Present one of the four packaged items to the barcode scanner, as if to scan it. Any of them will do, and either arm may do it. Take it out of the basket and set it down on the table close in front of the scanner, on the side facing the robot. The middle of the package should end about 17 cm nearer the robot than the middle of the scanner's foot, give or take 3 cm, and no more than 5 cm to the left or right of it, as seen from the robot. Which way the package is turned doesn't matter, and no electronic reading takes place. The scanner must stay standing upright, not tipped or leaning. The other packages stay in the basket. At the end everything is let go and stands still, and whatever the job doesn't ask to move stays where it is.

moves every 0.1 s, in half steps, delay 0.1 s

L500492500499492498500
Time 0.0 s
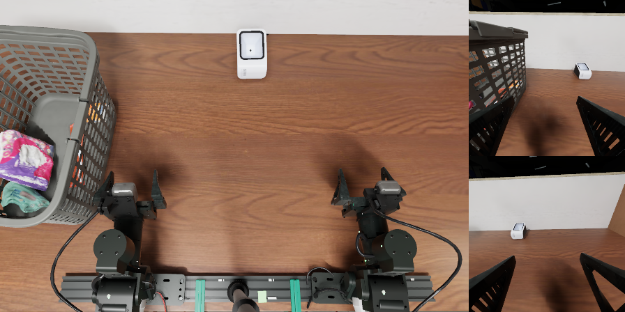C570 R571674304495509599600497506094 L445680310494513599600504506094

L498484501499484496500
L496468499498468494500
L483442500499452492500
L472412499498438488500
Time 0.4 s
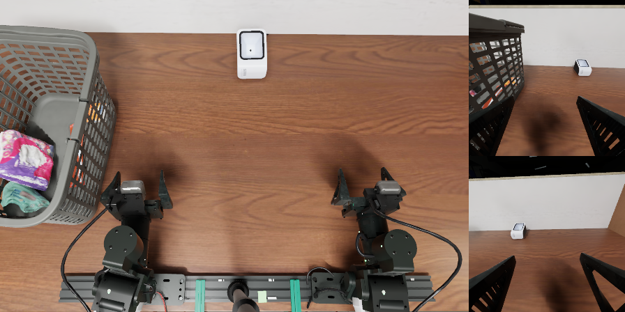C570 R571674304495509599600497506094 L449681310492518598600505507094

L460400499497430486500
L460384499492432484500
L462372500490436482500
L467356507490450476500
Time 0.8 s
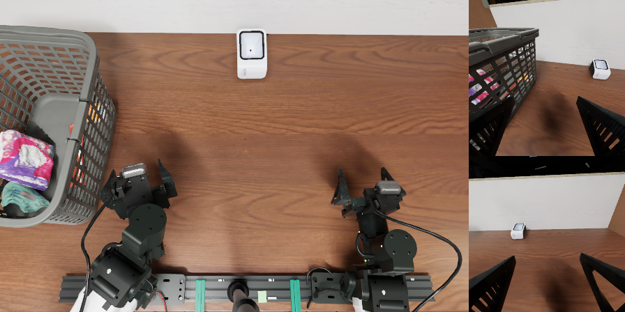C570 R571674304495509599600497506094 L447670309467532589595510531094

L472354516490464470500
L461374522486476467500
L454396526480488467500
L452430525475500471500
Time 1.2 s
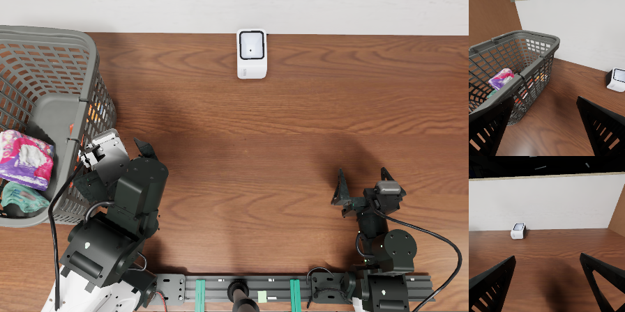C570 R571674304495509599600497506094 L439650309452547575586509549094

L454448526474510475500
L455466524476518479500
L454472526476520481500
L452478525479522482500
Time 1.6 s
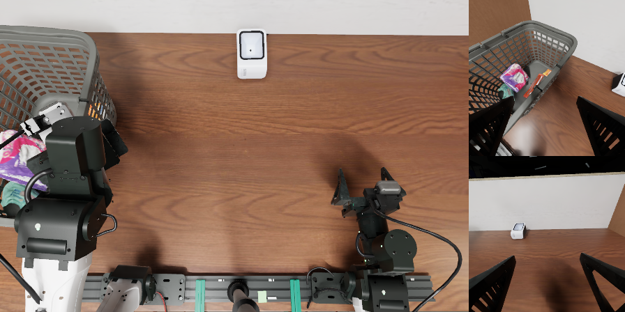C570 R571674304495509599600497506094 L427643311455563563584507554094

L450478528482522483500
L448484528482524485500
L446480527485522488500
L441482526488522489500
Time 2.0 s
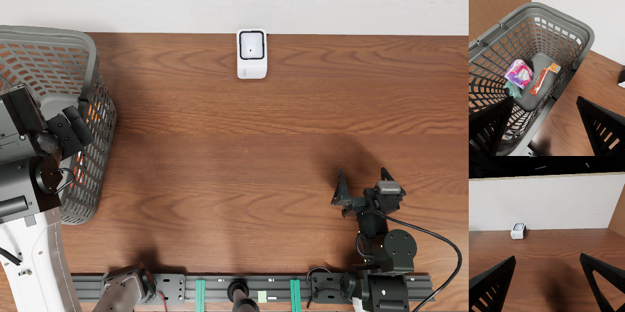C570 R571674304495509599600497506094 L415643313462576553586507551094

L443486526488520489500
L463486521494518494500
L469486521496516495500
L471484514499514496500
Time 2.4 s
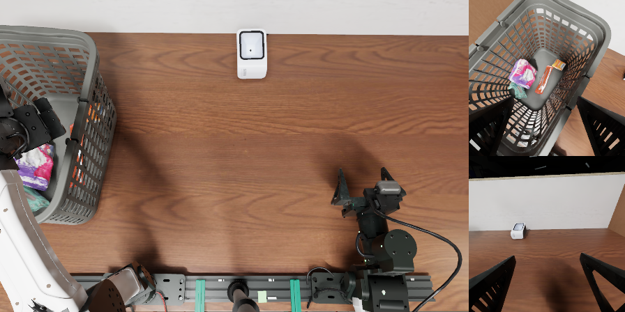C570 R571674304495509599600497506094 L405643315470583546589506546094

L467484515499510496500
L473490514499510496500
L477488514499508498500
L480488511500506500500
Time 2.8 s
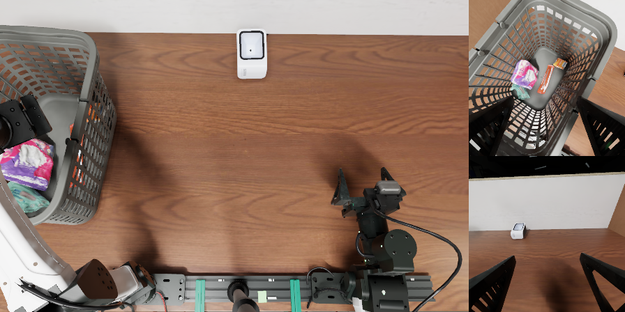C570 R571674304495509599600497506094 L400643316474586544590506543094

L482488510502506499500
L482488508501504497500
L482490508
L482490510502504499500
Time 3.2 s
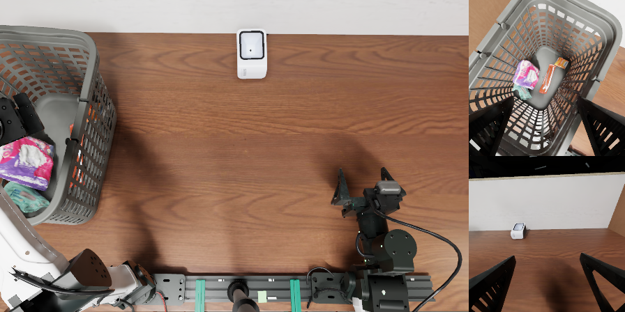C570 R571674304495509599600497506094 L397643316475587542591506541094

L488490508
L494488508
L498488507
L498488507
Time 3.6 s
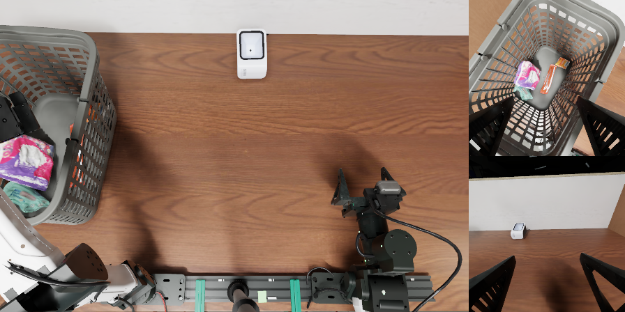C570 R571674304495509599600497506094 L395643317476588542591506541094

L498488507
L498488505
L498492505
L499496503
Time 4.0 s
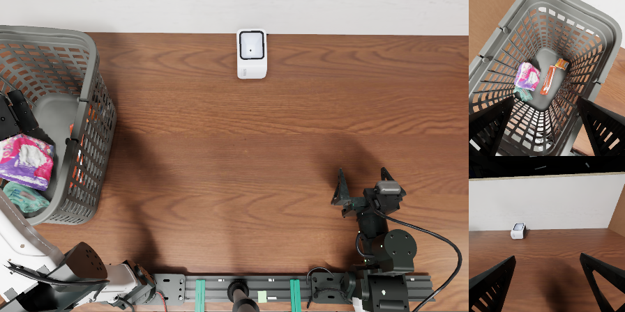C570 R571674304495509599600497506094 L395642317476587543591506540094

hold
hold
hold
L497514503497504499491
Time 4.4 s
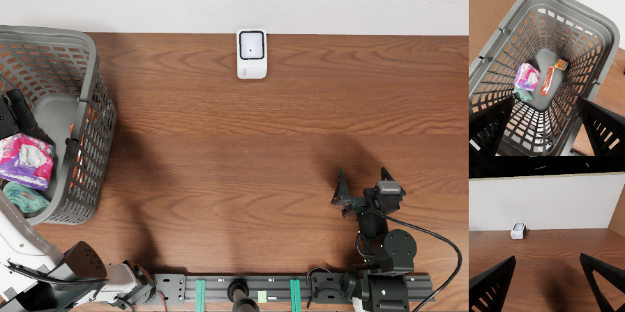C570 R571674304495509599600497506094 L395642318476587543592505540094

L494530508495506498491
L493556515492512496486
L490580520489516493490
L492594520486518490487
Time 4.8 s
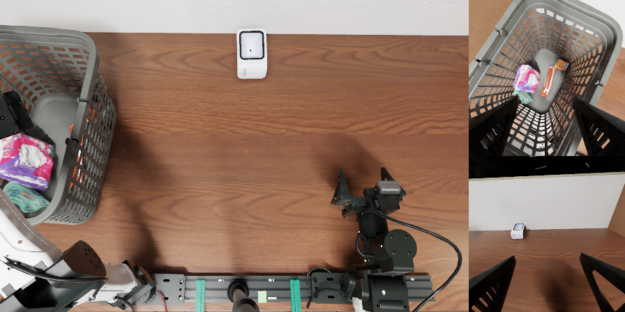C570 R571674304495509599600497506094 L394645319478587544593505537078

L494596521487520492491
L498594520487520492486
L500594519487520492490
L502594518485520494495
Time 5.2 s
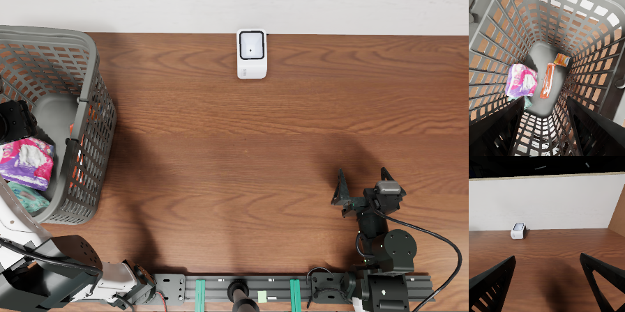C570 R571674304495509599600497506094 L392659323485590540596504528061

L504596518485520494500
L508596516485520494500
L510596516485518494500
L513598514485518494500
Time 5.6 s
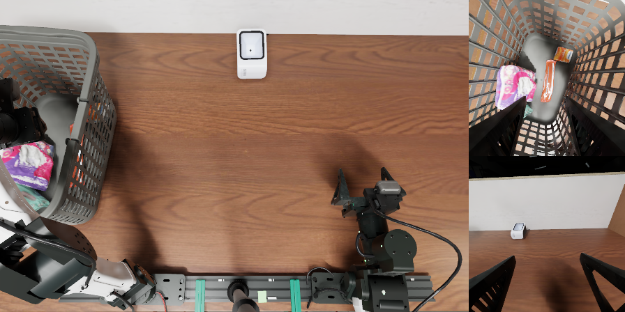C570 R571674304495509599600497506094 L390672326490593536598504520058

L520598514487518494500
L524598513487516494500
L527592510487514494500
L525572506490510495500
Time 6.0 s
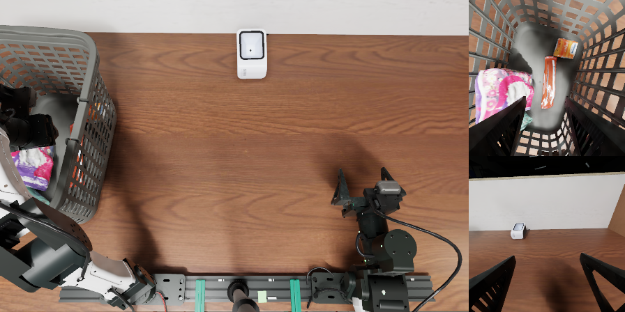C570 R571674304495509599600497506094 L390685329493595531599503513058

L524562502490508495500
L519556500490506497500
L519556500490506497500
L520554497490504497500
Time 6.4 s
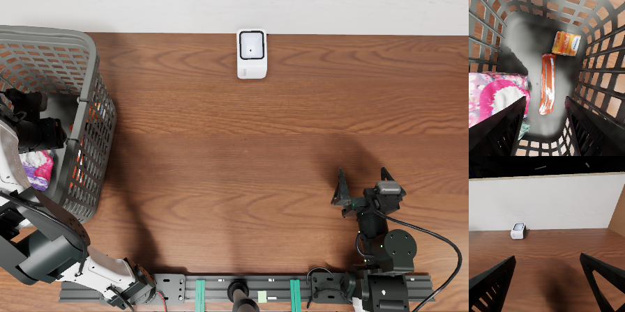C570 R571674304495509599600497506094 L391693330496596529599502510058

L518548498491504499500
L518542496493504498500
L515540495493502498500
L516540492491502499500
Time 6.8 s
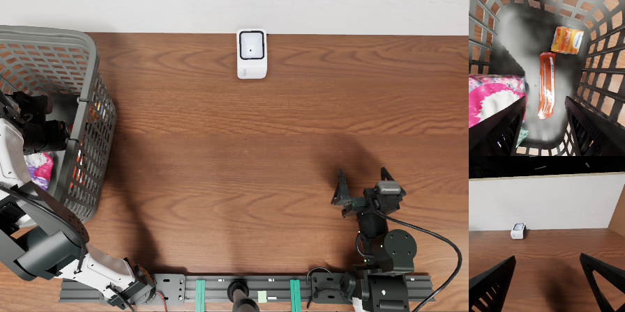C570 R571674304495509599600497506094 L392697331496596528600501509058

L516540492491502499500
L514538493491502499500
L514534493493502498500
L515528495493502498500
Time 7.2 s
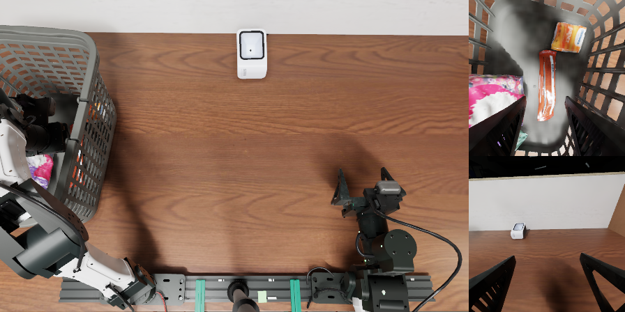C570 R571674304495509599600497506094 L392700330497596527600501509058

L514524493493502498500
L514522493494502500500
L515522495494502500500
L514522493494502500500
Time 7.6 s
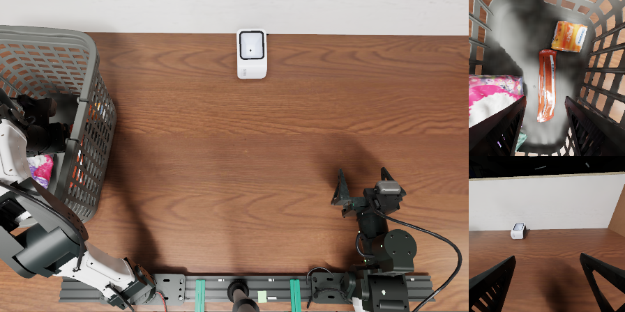C570 R571674304495509599600497506094 L392701330497596527600500509058

L511516496
L505510496
L501504497
hold
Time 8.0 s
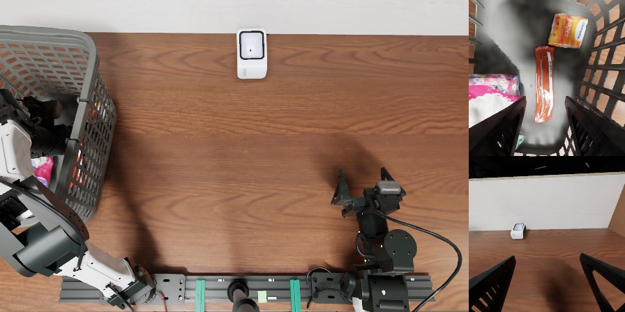C570 R571674304495509599600497506094 L394703330497597525600501508058

hold
hold
L501528504
L499552504
L502550499
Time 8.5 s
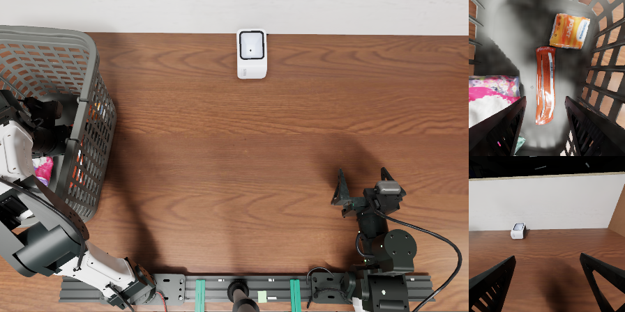C570 R571674304495509599600497506094 L393705331496597526600502508058

L503550497
L500540500
L500540500
L503536497
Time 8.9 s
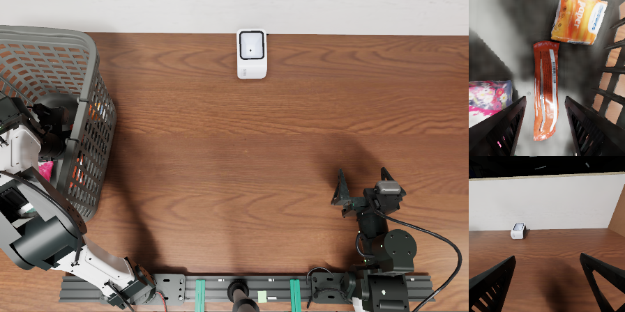C570 R571674304495509599600497506094 L393713331497597525600502508058

L501530497
L501524497
L500520500
L501516497
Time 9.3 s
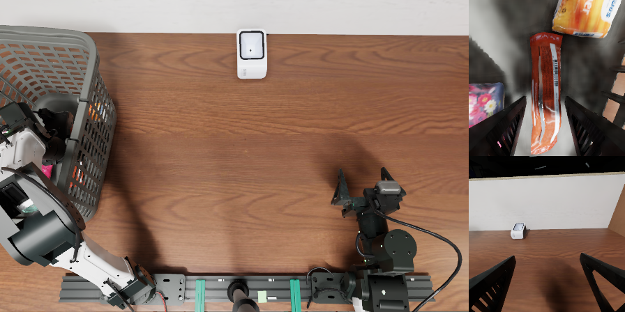C570 R571674304495509599600497506094 L393718330497597525600501508058

L500516500
L500516500
L499518498
L503516497
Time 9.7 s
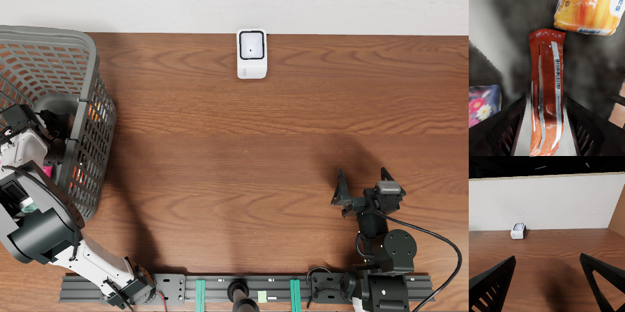C570 R571674304495509599600497506094 L393720331496597525600502508058

L504514494497498497495
L506514494496498495495
L506514494496498495490
L506514492496498495490
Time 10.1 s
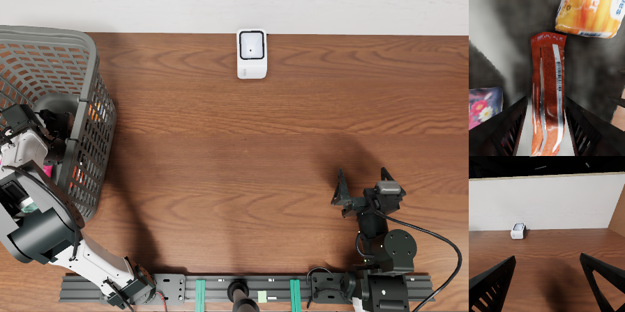C570 R571674304495509599600497506094 L392720331495596526600503508052

L508514491496500495490
L508514493496500495490
L510514492496500493490
L509514490496500493490
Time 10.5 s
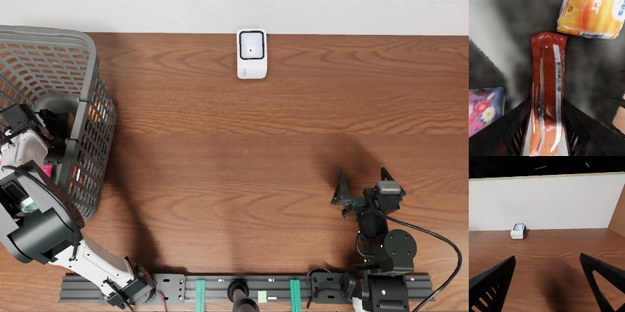C570 R571674304495509599600497506094 L392720331495596526600503508041

L510514492496500493490
L510514492496500493495
L510514492496500493495
L510514492496500495495
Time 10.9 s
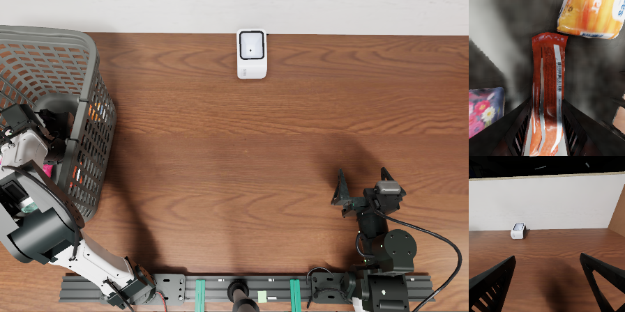C570 R571674304495509599600497506094 L392720331495596526600503508040

L508514493498500494505
L509514490496500493500
L510514492496500493500
L510514492496500493500
L510514492496500493500
L510514492496500493500
L510514492496500495500
L509488495501494491500
L512464498506490487500
L512418515516492484500
L512374530524496483500
L502334556537506490500
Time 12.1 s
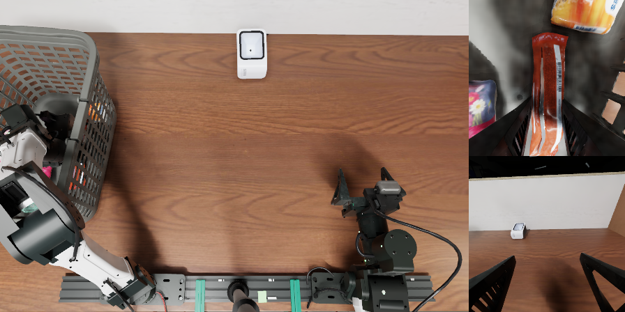C570 R571674304495509599600497506094 L396719329502597523599496510040

L489350561538506500500
L493344560540514501500
L504346554536522500500
L506328561539532503500
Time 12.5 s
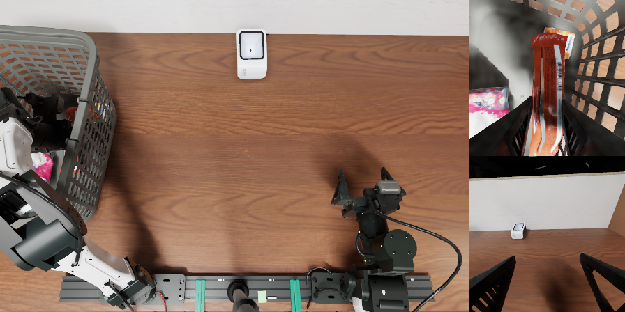C570 R571674304495509599600497506094 L397702336508594532599490506040

L499358553536526507500
L507364551534530507500
L517362545531534504500
L519340555537538509500
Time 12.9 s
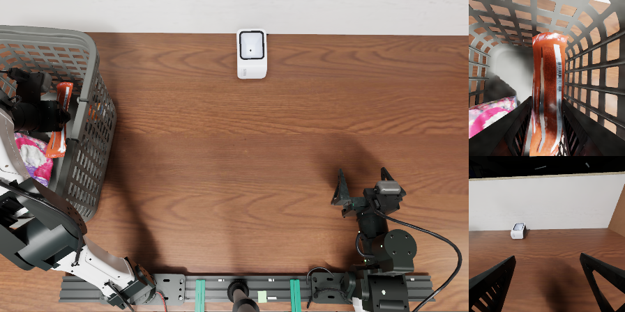C570 R571674304495509599600497506094 L398683343512590542599490493040

L526334552539540510500
L537338534536534511500
L542342517534526512500
L558358497525514512500
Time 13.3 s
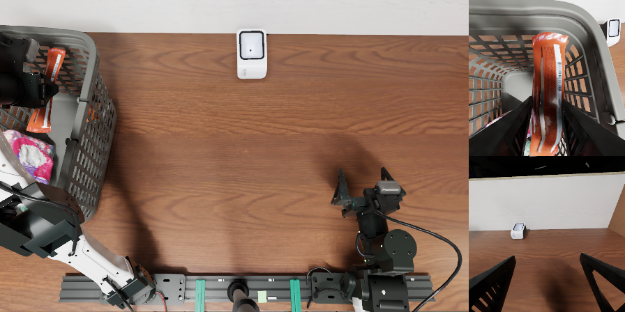C570 R571674304495509599600497506094 L401660349516584551597496476040

L568376483521504512500
L580406479512498511500
L581408472510494511500
L584418473510492511500
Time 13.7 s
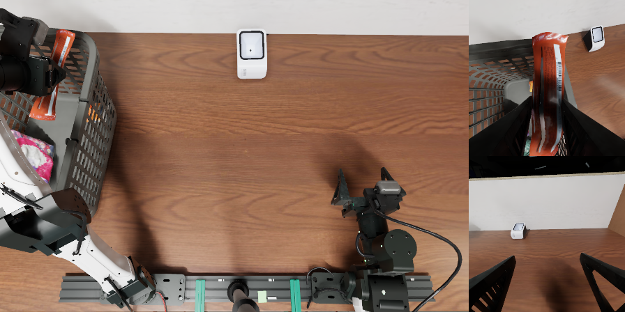C570 R571674304495509599600497506094 L412648350515583554596501471040

L582434480508492510500
L580456487504494507500
L576476493500494506500
L573490496499496504500
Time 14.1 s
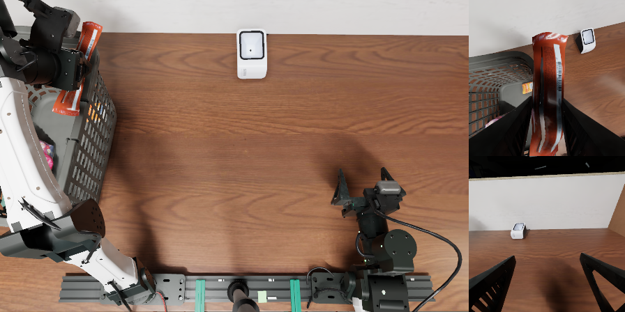C570 R571674304495509599600497506094 L427642350513583554595505470040

L571492497501496504500
L568494496501498504500
L566496496503498503500
L565500499503500503500
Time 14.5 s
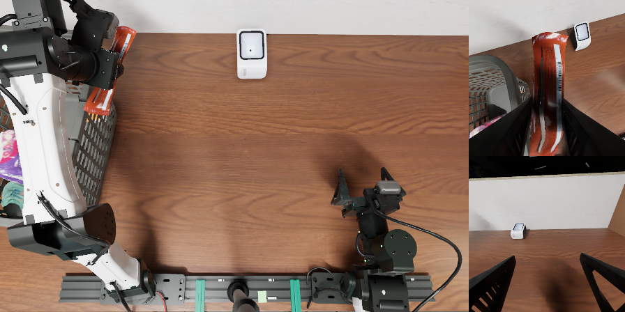C570 R571674304495509599600497506094 L441648352513586549594505467040

L563506498503500503500
L561508498503502501500
L559510499503502501500
L558512501504502501500
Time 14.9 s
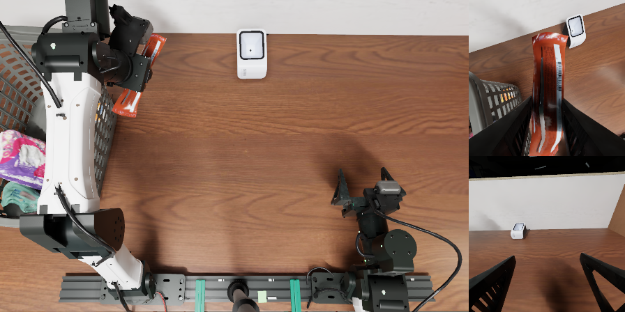C570 R571674304495509599600497506094 L453655354514588545593505462040

L556516504504502501500
L556520502503502501500
L554522505503502501500
L553528507500502500500
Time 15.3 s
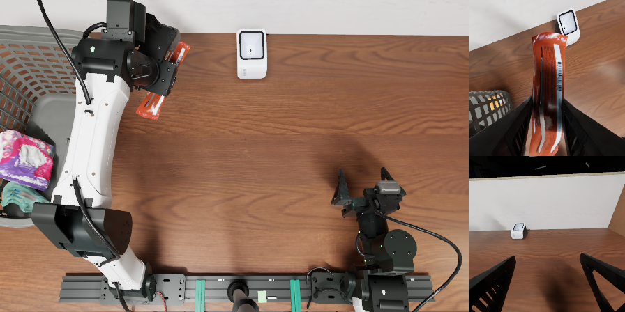C570 R571674304495509599600497506094 L464662356515589544591505458040

L552536510498502501500
L551544514496504501500
L554552515494504502500
L553554518494504502500
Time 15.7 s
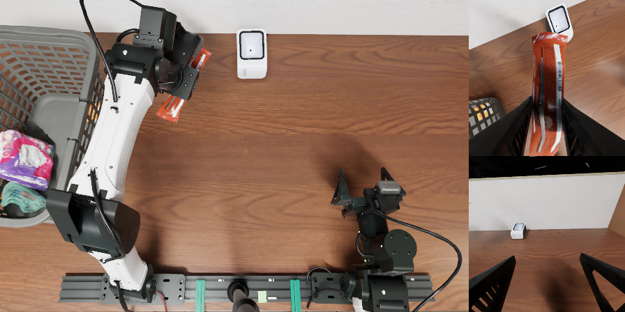C570 R571674304495509599600497506094 L475670358516590541589505454040

L553552518494504502500
L550550517496504501500
L553550518496504501500
L553550518496502501500
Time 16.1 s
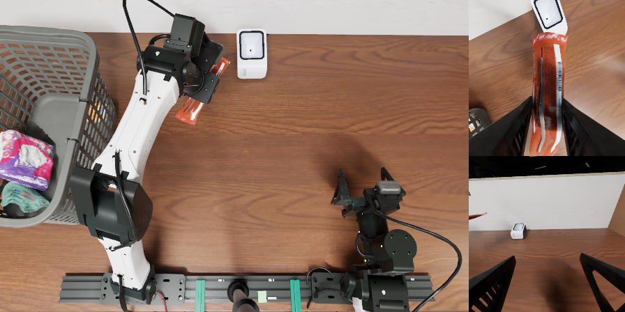C570 R571674304495509599600497506094 L484680361517591537586504450040

L551550520496502501500
L552548522496502501500
L551540527498502501500
L554532534502504499500
